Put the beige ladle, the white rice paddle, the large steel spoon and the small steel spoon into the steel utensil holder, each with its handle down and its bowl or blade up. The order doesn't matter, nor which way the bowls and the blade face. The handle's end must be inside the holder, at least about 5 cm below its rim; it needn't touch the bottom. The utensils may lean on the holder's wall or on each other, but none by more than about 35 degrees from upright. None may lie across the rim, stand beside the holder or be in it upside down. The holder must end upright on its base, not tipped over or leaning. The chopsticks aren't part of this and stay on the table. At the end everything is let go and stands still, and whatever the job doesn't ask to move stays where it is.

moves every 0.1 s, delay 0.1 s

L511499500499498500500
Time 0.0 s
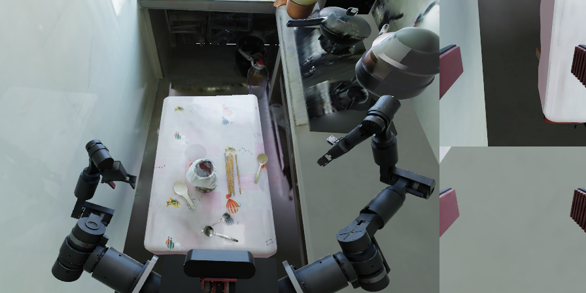C558 R617741390502597525579483559088e662715356 L392796378501600499600499500087e364767341

L523498500498497500500
L538502505496491499500e514494516
L548506509494485497500e517493518
L545516516493481497500
L541524522492478497500
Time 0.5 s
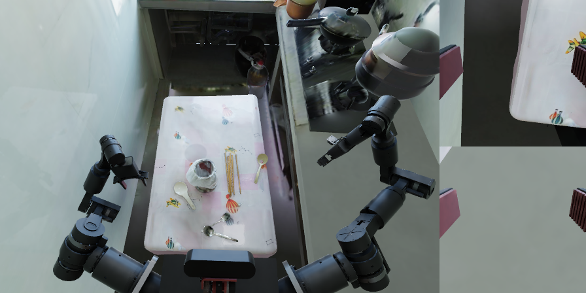C558 R617741390502597526579483559087e662715356 L407798381504600493598497520087e371766346

L541529525491478497500
L543531526492480497500e522498511
L546531525493482497500e523498510
L547531524493483498500
L546530519494486498500
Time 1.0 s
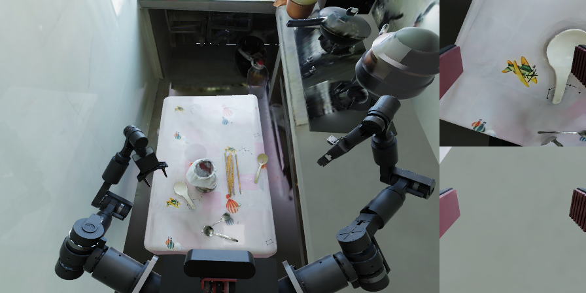C558 R617741390502597526579483559087e662715356 L429813394515597483582498557087e384766351

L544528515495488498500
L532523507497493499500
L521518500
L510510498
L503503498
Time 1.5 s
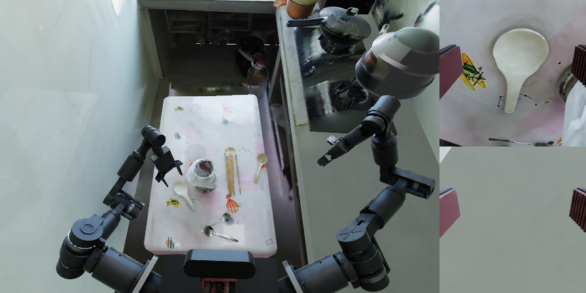C558 R617741390502597526579483559087e662715356 L446824400520596481573499568087e394767352

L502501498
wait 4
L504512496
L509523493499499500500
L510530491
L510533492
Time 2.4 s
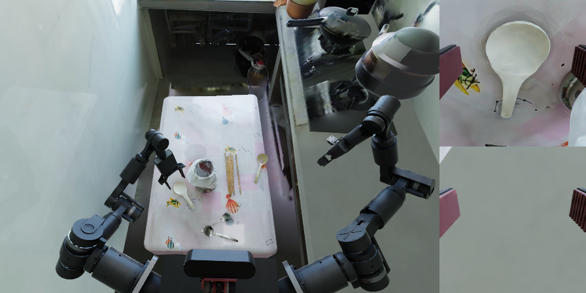C558 R617741390502597526579483559087e662715356 L449830398520596480573499569087e395769350

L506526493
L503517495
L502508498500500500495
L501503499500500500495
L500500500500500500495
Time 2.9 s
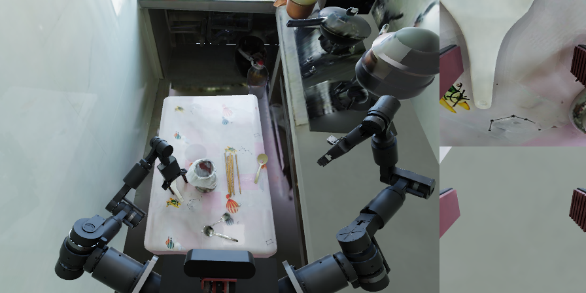C558 R617741390502597526579483559087e662715356 L451840396520596480572500569085e396772347

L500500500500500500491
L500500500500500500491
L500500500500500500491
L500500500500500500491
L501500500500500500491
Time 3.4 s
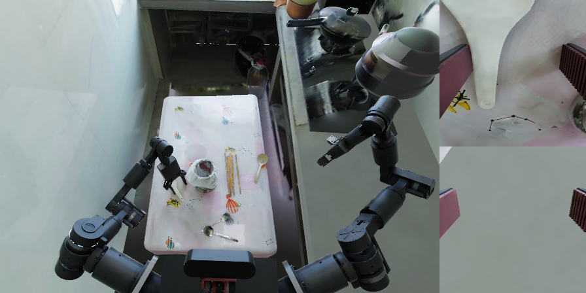C558 R617741390502597526579483559087e662715356 L451840396520596480572500569072e396772347

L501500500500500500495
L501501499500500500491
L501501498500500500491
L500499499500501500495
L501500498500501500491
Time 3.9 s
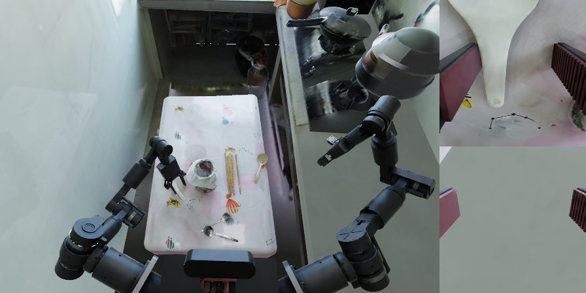C558 R617741390502597526579483559087e662715356 L450839396520596480572500570059e396772347

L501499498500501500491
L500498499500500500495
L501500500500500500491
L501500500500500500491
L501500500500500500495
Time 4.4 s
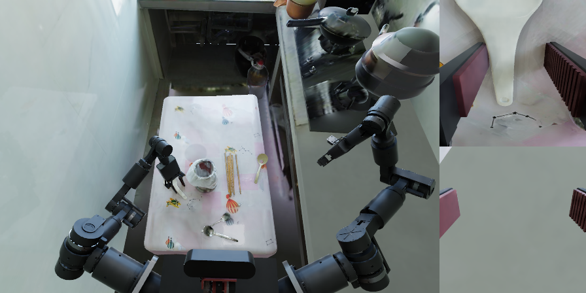C558 R617741390502597526579483559087e662715356 L450838396519596480572500569047e396772347

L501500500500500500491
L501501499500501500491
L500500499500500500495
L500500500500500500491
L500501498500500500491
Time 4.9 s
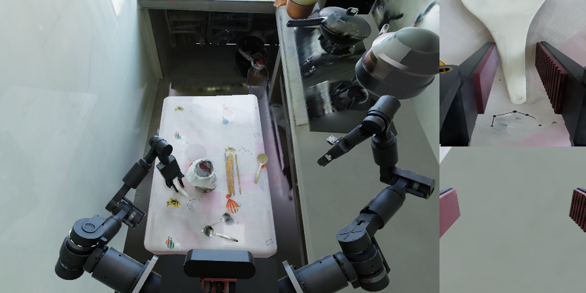C558 R617741390502597526579483559087e662715356 L450838396519596480572500569033e396772347

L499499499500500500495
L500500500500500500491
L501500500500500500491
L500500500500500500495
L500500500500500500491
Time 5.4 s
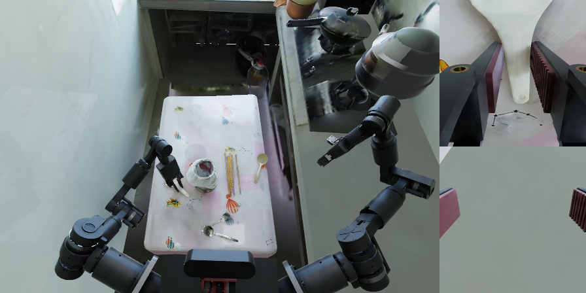C558 R617741390502597526579483559087e662715356 L450837396519596480572500569023e396772347

L501500500500500500495
L500500500500500500495
L500500500500500500495
L501500500500500500506
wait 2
L500500500500500500516
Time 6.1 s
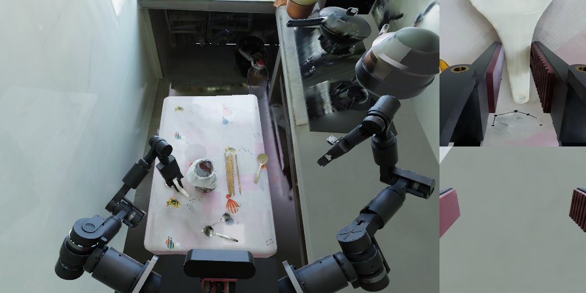C558 R617741390502597526579483559087e662715356 L450837396519596480572500569023e396772347

L500500500500500500516
L500500500500500500513
L500500500500500500505
hold
hold
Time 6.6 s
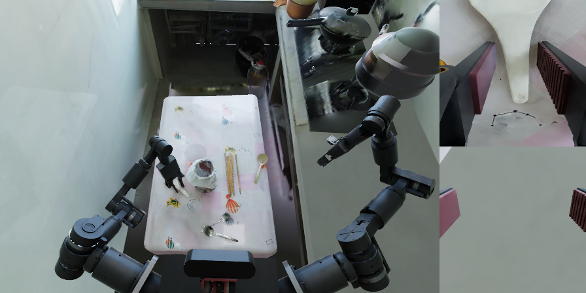C558 R617741390502597526579483559087e662715356 L450838396519596480572500569036e396772347

hold
L496490503501499501526
L491479507501498502526
L482475516503498503535
L473474525504497504520
L468480528505497504520
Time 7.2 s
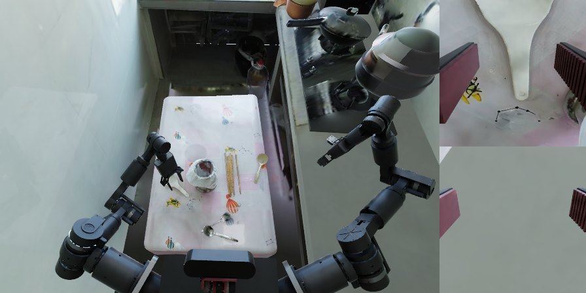C558 R617741390502597526579483559087e662715356 L445831400516597483571501570069e395770349

L467485529505497504512
L473494523503497504508
L479500518503497503500
L489502509
L496501503
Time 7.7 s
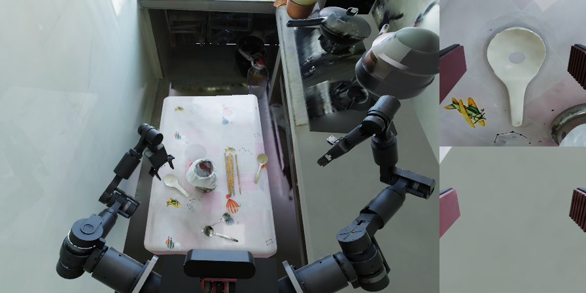C558 R617741390502597526579483559087e662715356 L433826411511599490567500574083e390765354

hold
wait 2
L504511495
L508522490
L509528489
L508531490
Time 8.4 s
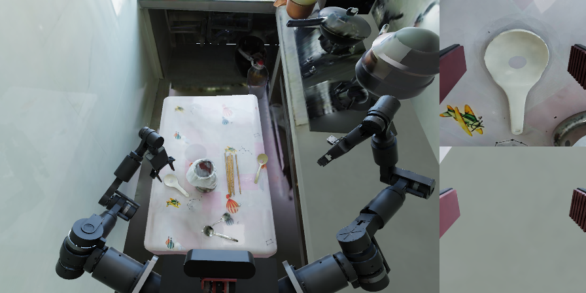C558 R617741390502597526579483559087e662715356 L434831410511599491567499574083e390767351

L505524493
L502517495
L501508498499499500495
L500503499499499500495
L500500500500500500495
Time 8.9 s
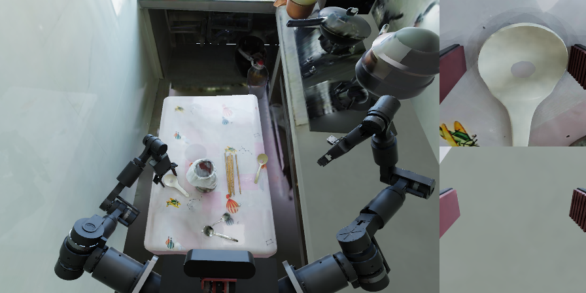C558 R617741390502597526579483559087e662715356 L435840407511599490567500575082e390771347

L500500500500500500491
L500500500500500500491
L500500500500500500491
L500500500500500500491
L500500500500500500491
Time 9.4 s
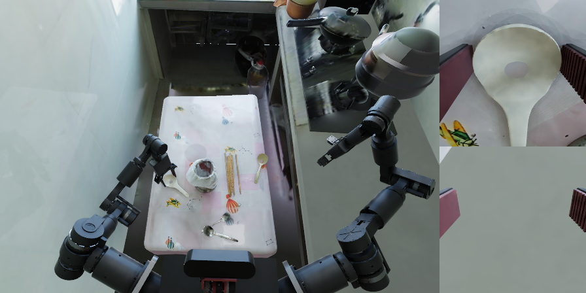C558 R617741390502597526579483559087e662715356 L435840408511599491566500575070e390771348

L500500500500500500495
L501501500500500500495
L500501500500500500495
L500500500500500500506
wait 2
L500489500
L500478500
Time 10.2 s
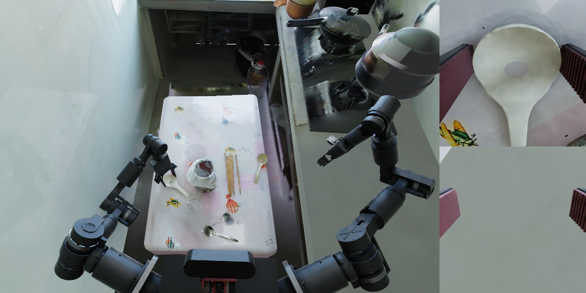C558 R617741390502597526579483559087e662715356 L435840407511599490566500575070e390770348

L501460499503501502500
L502445499505502503500
L506438499511505507500
L509436498516507511500
L516438496519509513500
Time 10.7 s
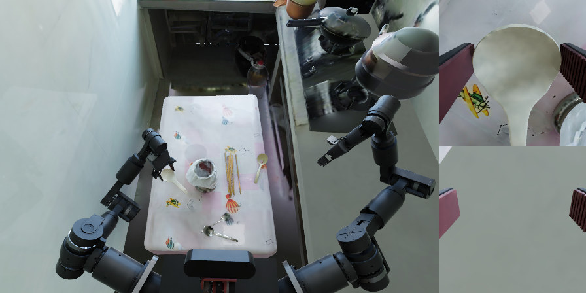C558 R617741390502597526579483559087e662715356 L436816406503600501569497572070e393766352

L520441496520510514500
L526444495521511515500
L530448495522510516500
L535450494522510516500
L538453494522511515500
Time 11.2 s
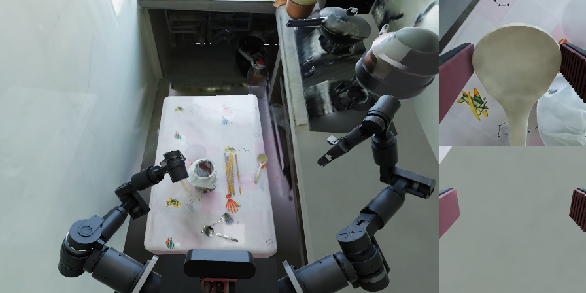C558 R617741390502597526579483559087e662715356 L448787403480590539582493557070e409759358

L543455494522511516500
L545459494522510516500
L548460494522510516500
L550462494522510515500e546469498
L550465494521509515500e543469495
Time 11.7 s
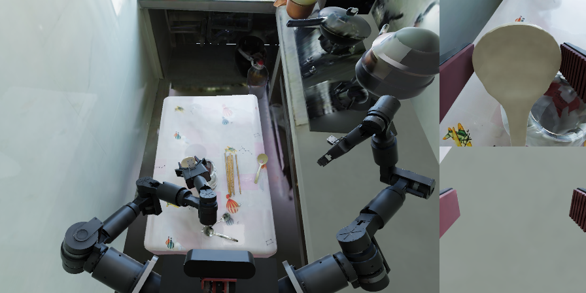C558 R617741390502597526579483559087e662715356 L470765400470559575592497540070e432748358

L549468495520509515500
L536478497515506511500
L525485497511505507500
L512493498505502503500
L504497500e503494501
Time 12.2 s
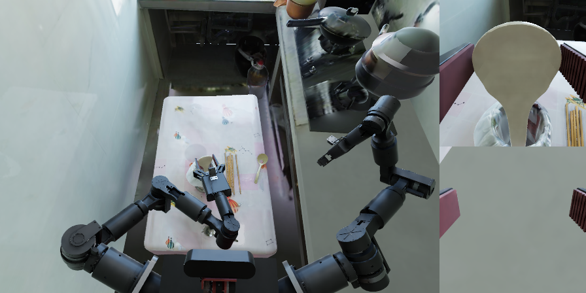C558 R617741390502597526579483559087e662715356 L488754398470531590595505529070e447738355

L500499500e501495502
hold
hold
hold
L495500511503500501500
L490500522506500502500
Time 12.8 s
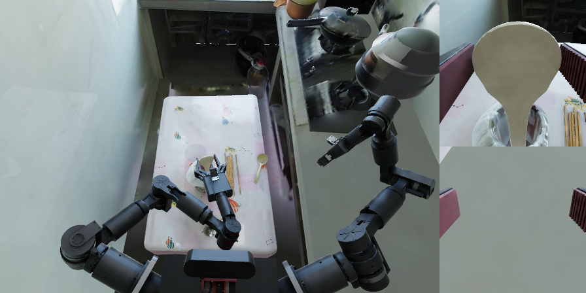C558 R617741390502597526579483559087e662715356 L489753398471530591596506529070e448737355

L488505523509500504500
L489510519511500504500
L494521507510500504500
L499529496508500504500
L502540492506500503500
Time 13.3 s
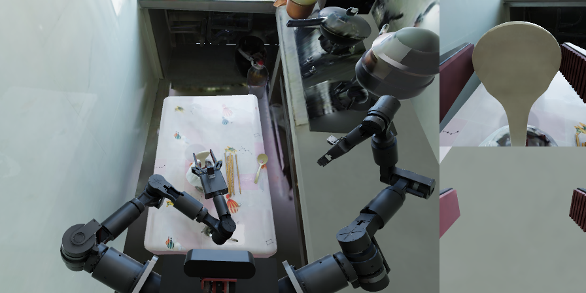C558 R617741390502597526579483559087e662715356 L485758406469513594595506530070e442741356

L502547493505500502500
L501550496
L500550498
L500543499
L500536499
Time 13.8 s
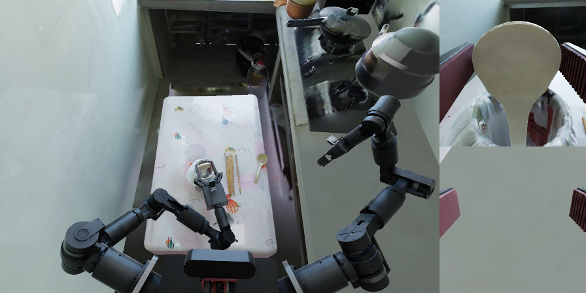C558 R617741390502597526579483559087e662715356 L485782404469507595595506531070e443753348

L500525499
L500518499
L500509499499500501514
L499503499499500501508e501497502
L500500500500500500506
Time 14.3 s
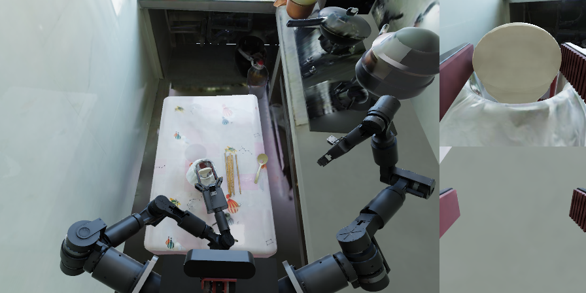C558 R617741390502597526579483559087e662715356 L485792404469507595595507530074e444758343

hold
hold
hold
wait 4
L500489497500500499500
L501479494499500498500
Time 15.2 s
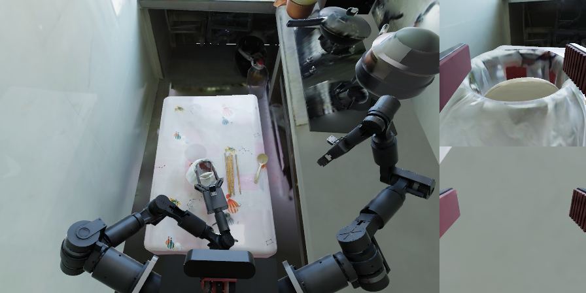C558 R617741390502597526579483559087e662715356 L486791404470507595595507530077e444757344

L500484486491496490500
L498494479483492482500
L497503473480491478500
L496509470478490476500
L496514469478490477500
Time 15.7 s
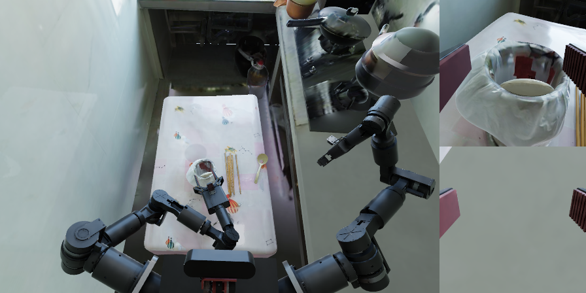C558 R617741390502597526579483559087e662715356 L484787394465537586591491541077e443754347

L496516468478490477500
L496519466478490477500e485508504
L496520466479490477500e480509505
L497520467479492478500
L496522467478491477500
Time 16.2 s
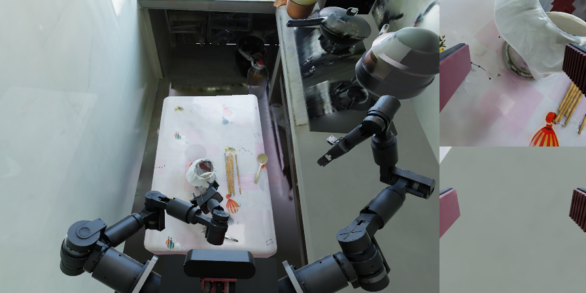C558 R617741390502597526579483559087e662715356 L483796377477579556574476563077e435760347

L496524466478490477495
L496524466479490477495e461528486
L496526465478490477495e455531480
L496525466478491477500
L497526467479490478500
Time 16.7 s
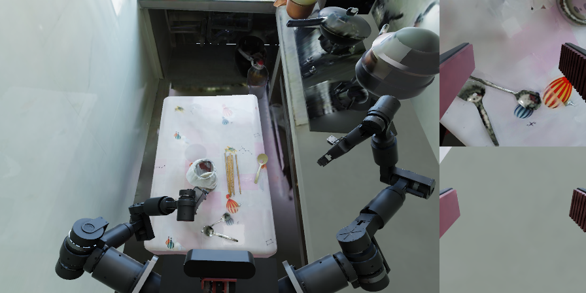C558 R617741390502597526579483559087e662715356 L481808359509598518551480583072e417774339

L498528467479490478500
L499528469479490479500
L500527471480490481500
L503524478487493488500
L505521485494496495500e476503478
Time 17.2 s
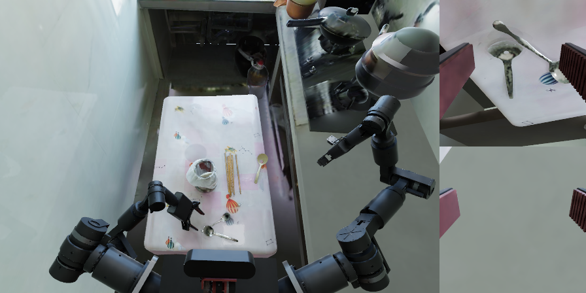C558 R617741390502597526579483559087e662715356 L481821344543589488532497595072e394788316

L503511492498499498500e484499495
L498505498
hold
hold
hold
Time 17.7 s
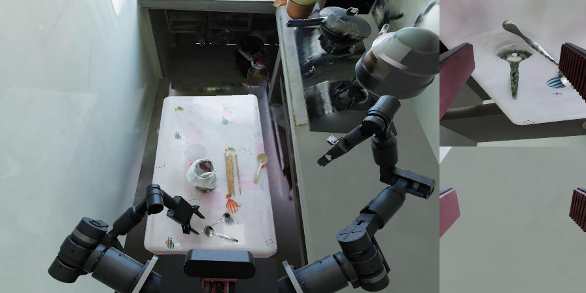C558 R617741390502597526579483559087e662715356 L482825341546587486530499595072e389788311

hold
L510507496
L519515492
L521521491
L521525492e498499501
L514520494e493497506
L507514497
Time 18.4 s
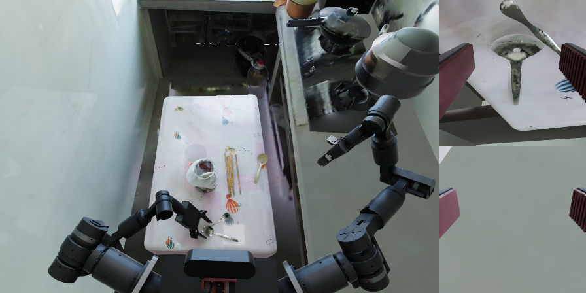C558 R617741390502597526579483559087e662715356 L491834338547587486531499595072e390789309

L503507499500501500495
L500502499500501500495
L500500500500500500491
L500500501500500500491
L500500500500500500491
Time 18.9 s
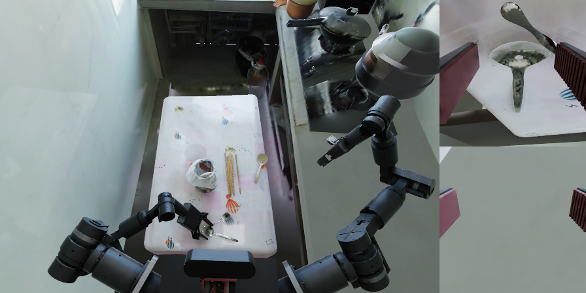C558 R617741390502597526579483559087e662715356 L492837337546587485531500595063e389788310

L500500500500500500491
L500500500500500500491
L500500500500500500491
L500500500500500500491
L500500500500500500491
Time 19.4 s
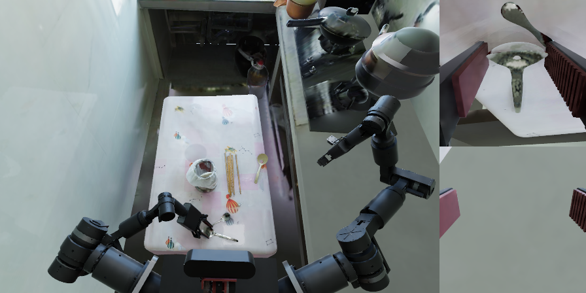C558 R617741390502597526579483559087e662715356 L492837337546587485531500595049e389788310

L500500500500500500495
L500500500500500500495
L500500500500500500495
L500500500500500500506
hold
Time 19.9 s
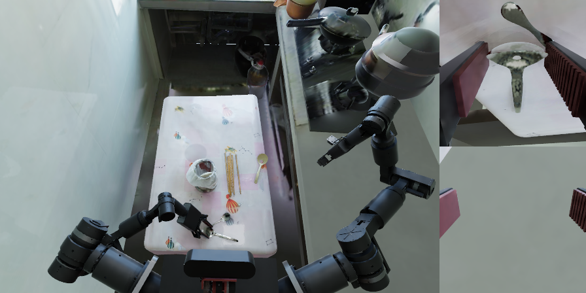C558 R617741390502597526579483559087e662715356 L492837337546587485531500595049e389788310

hold
L500489501
L500478502
L499461507502501502500
L498449513504502503500
L498442521508505506500
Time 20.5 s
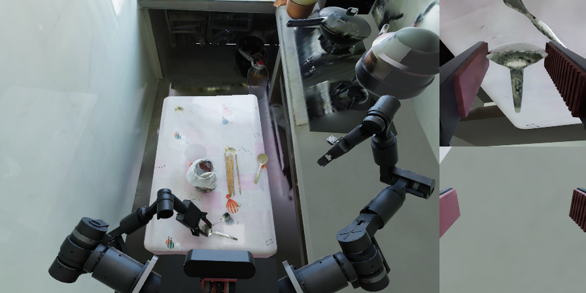C558 R617741390502597526579483559087e662715356 L491826339544589486532499595049e394786317

L496440526511507510500
L496440532514509512500
L496442535515509512500
L495446537516509513500e551455544
L495448538516509514500e546451538
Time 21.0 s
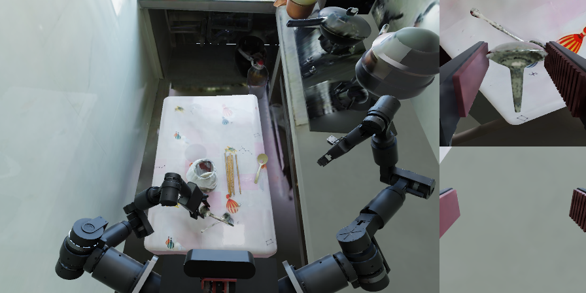C558 R617741390502597526579483559087e662715356 L488797353524597501545488589049e416771344

L495450539516510515500
L493452541517510516500
L492455543518509516500
L491455545518509516500
L491458546518509517500e502442526
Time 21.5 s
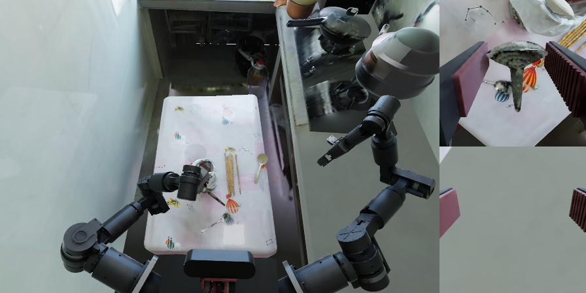C558 R617741390502597526579483559087e662715356 L485773374501596529564478573049e433745360

L490461547518509517500e496442523
L489464550519510518500
L489466550519509517500
L490474550519509516500
L491481548518509516500
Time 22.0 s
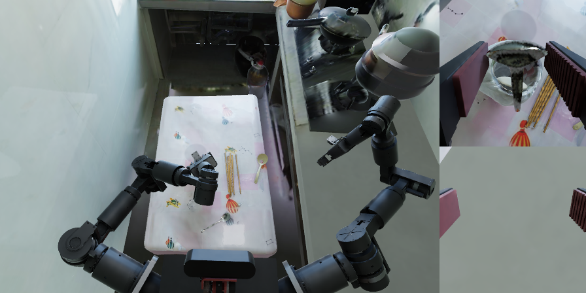C558 R617741390502597526579483559087e662715356 L481756398482578560584481551049e432722369

L493490537513506512500
L494497526509503508500
L497501513504502504500
L499501504
hold
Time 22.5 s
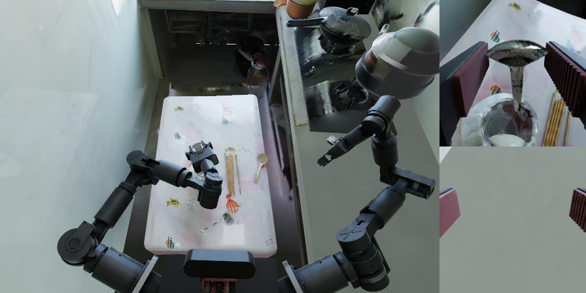C558 R617741390502597526579483559087e662715356 L478752412476563574590486540049e429718371

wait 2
L503509502504500501500
L507518503507500503500
L508529495510500505500
L507535486512500506500
L505544488508501505500
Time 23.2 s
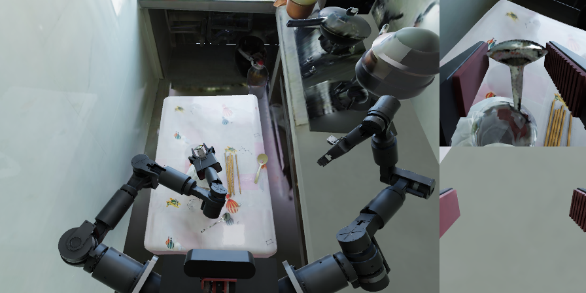C558 R617741390502597526579483559087e662715356 L481760412474552581591485539049e431723369

L503548494504501503500
L501549498
L500550499
L499543500
L499537500
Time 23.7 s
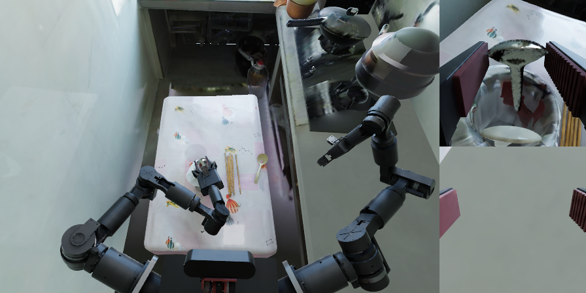C558 R617741390502597526579483559087e662715356 L482784410473546584591485538049e434736364

L500526500e499517493
L500518499e499513494
L500509499500499500514
L500503500500500500508
L500500500500500500506
